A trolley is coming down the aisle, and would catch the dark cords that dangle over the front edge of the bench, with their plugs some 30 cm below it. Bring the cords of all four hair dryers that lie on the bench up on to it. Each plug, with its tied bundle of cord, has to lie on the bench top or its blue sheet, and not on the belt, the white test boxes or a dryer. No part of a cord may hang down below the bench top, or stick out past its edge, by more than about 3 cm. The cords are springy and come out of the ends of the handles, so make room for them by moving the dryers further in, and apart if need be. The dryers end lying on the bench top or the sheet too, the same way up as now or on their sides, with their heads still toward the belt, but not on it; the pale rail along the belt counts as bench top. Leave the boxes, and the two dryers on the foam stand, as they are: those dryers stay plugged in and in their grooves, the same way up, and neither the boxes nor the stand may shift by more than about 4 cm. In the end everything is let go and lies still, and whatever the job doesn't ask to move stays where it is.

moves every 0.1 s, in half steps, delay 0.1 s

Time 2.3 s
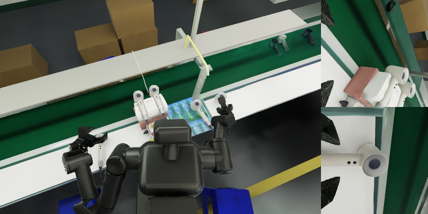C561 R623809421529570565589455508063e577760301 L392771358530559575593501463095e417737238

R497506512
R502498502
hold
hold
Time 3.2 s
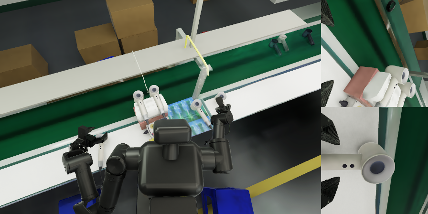C561 R628824427529570565589455508063e580758309 L392771358530559575593501463095e417737238

R533552516498498500500
R517528511500498500460
R508508503500500500460
R498498502500500500460
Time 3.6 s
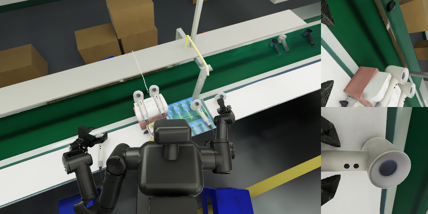C561 R632830429529570565589455509039e583755313 L392771358530559575593501463095e417737238

R500498502500500500462
R500498502500500500462
R500498502500500500462
R500480502
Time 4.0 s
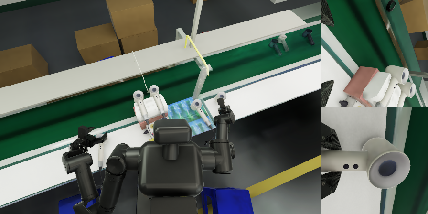C561 R632830429529571565589455509039e584755313 L392771358530559575593501463095e417737238

R500462502
R502440506
R504428506
R504426506
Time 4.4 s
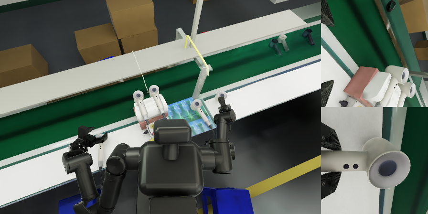C561 R632822429528572564589456510039e584755312 L392771358530559575593501463095e417737238

R504428506
R504454504e519494493
R506478506e514496495
R506494500
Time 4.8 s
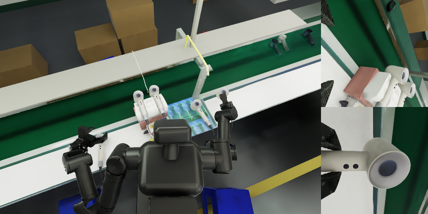C561 R632814429528571564589456510039e586755310 L392771358530559575593501463095e417737238

R504496502
R504494502
R504494502
R502494502
R502496502
R502498502
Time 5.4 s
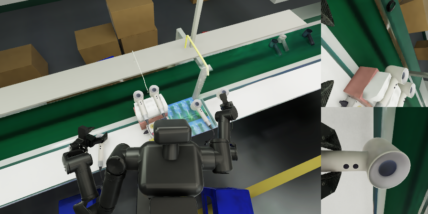C561 R632813429529571564589455510039e587755310 L392771358530559575593501463095e417737238

hold
hold
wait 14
R500466500500494500490
R502434502498488498490
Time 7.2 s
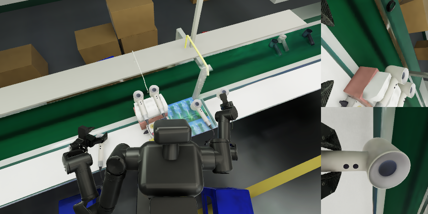C561 R632812429527572564589456511039e590753310 L392771358530559575593501463095e417737238

R510390507498480496490
R512370507496476496490
R519352509496474494490
R519350511496472496490
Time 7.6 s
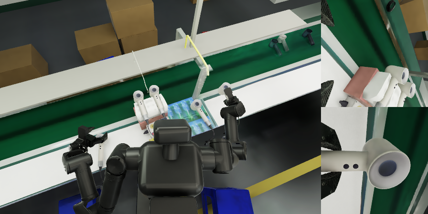C561 R633789430517573566585456527039e601746310 L392771358530559575593501463095e417737238

R523348512496472494490
R527348512496474494490
R529348514496474494490
R533348514498472494490
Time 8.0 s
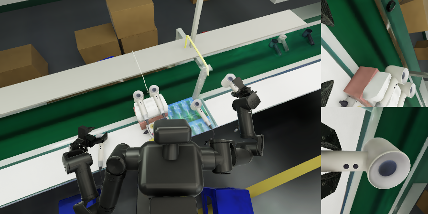C561 R636760432505576565577455546039e615731314 L392771358530559575593501463095e417737238

R519376543498472494490
R501402574500472496490e503434576
R473442602500476500490e469452602
R461460622502484502490
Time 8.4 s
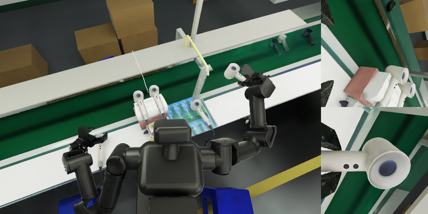C561 R638741445496576564564453560039e618717326 L392771358530559575593501463095e417737238

R438488616502484504490
R428500605502484504490
R424528579500484502490
R418546556500486500490
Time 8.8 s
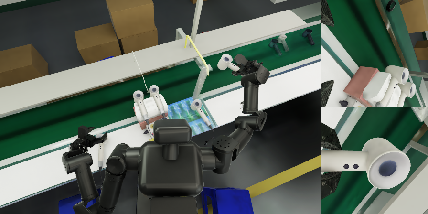C561 R626742465488576564557453567039e608711342 L392771358530559575593501463095e417737238

R442564530498492500490
R467576510
R524564480500504504490
R563552456502506506490
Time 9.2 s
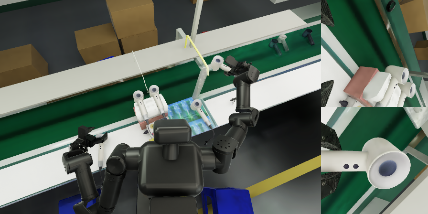C561 R620754468486576563555453569039e605713344 L392771358530559575593501463095e417737238

R590550440502512506490
R591560434500512504490
R569582435498508502490
R559596436498506502490
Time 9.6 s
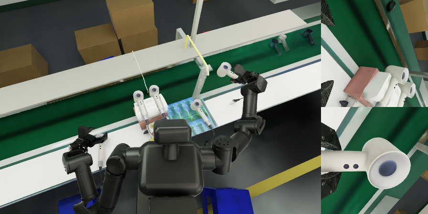C561 R637764457489574566561452564039e611719335 L392771358530559575593501463095e417737238

R542610441498504502490
R538618447496506502490
R507624460496506504490e481544483
R480622473498506504490e471548490
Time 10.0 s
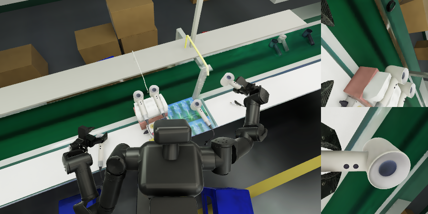C561 R646785448492575566562452562039e612726327 L392771358530559575593501463095e417737238

R437612478498504506490
R422602470498504504490
R414592470
R414594468498500502490
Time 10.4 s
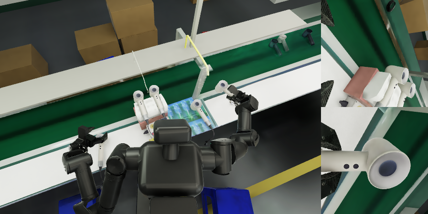C561 R633804444493574567565452559039e606736323 L392771358530559575593501463095e417737238

R421586482
R424578501500500502490
R433564515502500502490
R440552524502500502490
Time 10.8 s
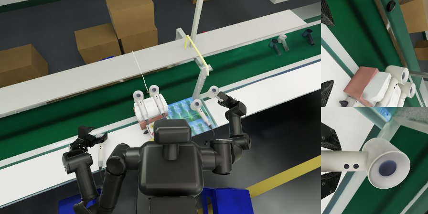C561 R620819443494574567565452559039e600742321 L392771358530559575593501463095e417737238

R450532529504500502490
R458524527
R473516514
R486506505
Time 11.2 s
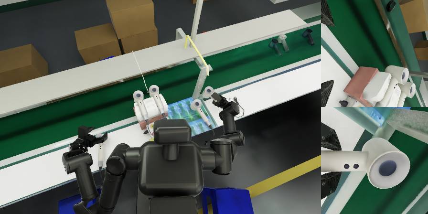C561 R613824448494573568565451558039e595743326 L392771358530559575593501463095e417737238

R492502501
R494502500
R494502500
R494502500
R496502500
R496502500
hold
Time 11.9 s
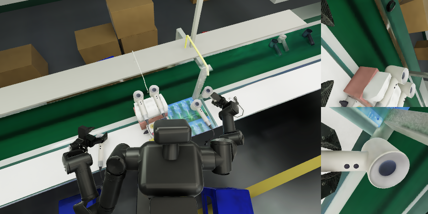C561 R613824448494573568565451558039e594743327 L392771358530559575593501463095e417737238

hold
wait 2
R500514500
R500528500
R500526498
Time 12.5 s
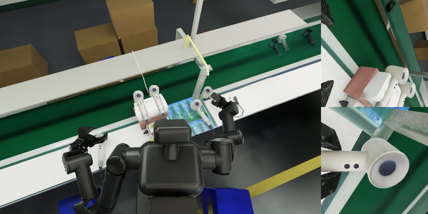C561 R613827448494573568565451558039e593743328 L392771358530559575593501463095e417737238

R500516500
R498510500500500498524
R498508496500500498524
R498508494498498500522
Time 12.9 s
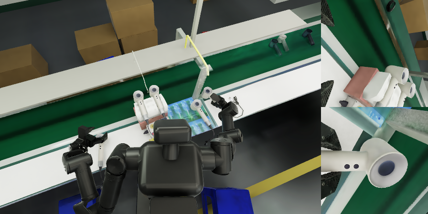C561 R612827449494572569565450557051e592742330 L392771358530559575593501463095e417737238

R503510492498500500511
R505508492
R503506492
R500506494
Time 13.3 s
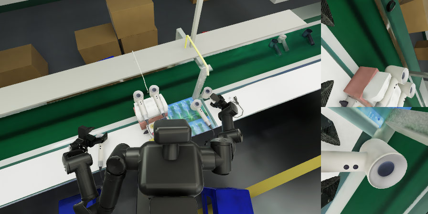C561 R612828448494572569565451558061e592742330 L392771358530559575593501463095e417737238

R502504496
hold
hold
hold
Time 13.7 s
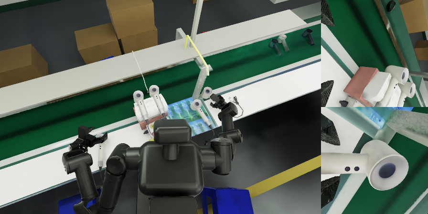C561 R612828448494572569565451558061e594743327 L392771358530559575593501463095e417737238

hold
R505474482
R510450467
R514422441498498502500
R512410421
R485428405493500512500
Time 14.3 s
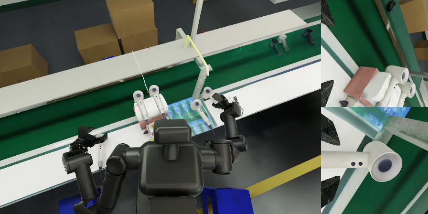C561 R614813439493573568566453558061e599746313 L392771358530559575593501463095e417737238

R456462391486502523500
R423490398486504533500
R404498417487506539500
R395504432489508541500
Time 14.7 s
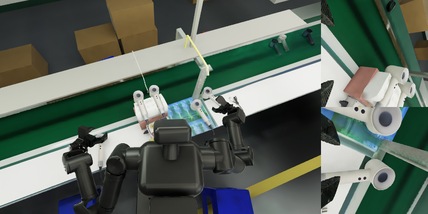C561 R601808419478576561576474559061e601749297 L392771358530559575593501463095e417737238

R396502444493510542500e443538458
R409502457495510536500e440536466
R418502464496510534500
R453500481497506520500
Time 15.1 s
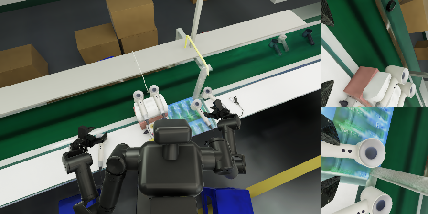C561 R583808410463571560584497554061e593755290 L392771358530559575593501463095e417737238

R484500495500502506500
hold
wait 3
R496530506
R491560511
